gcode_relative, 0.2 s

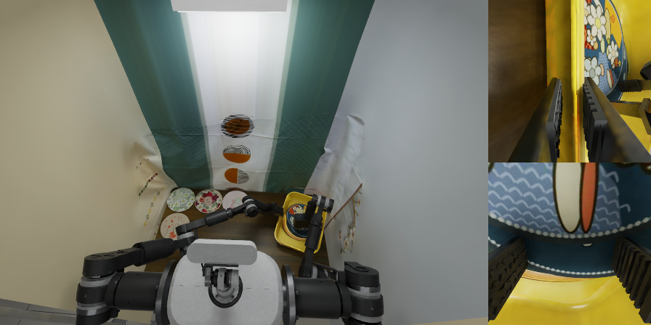R 402 -381 34, -17 -1 -98, 6 -100 0, 62. L 483 -243 71, 9 -69 -72, -28 -71 65, 13. Camera -109 -58 1276, 63 3 -77, 4 -100 -1

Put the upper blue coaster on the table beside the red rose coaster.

T1 G91 G1 X5.2 Y-1.0 Z0.6 A0.1 B0.0 C1.1 S59.7
T2 G91 G1 X0.0 Y0.0 Z0.0 A0.0 B0.0 C0.0 S0.4
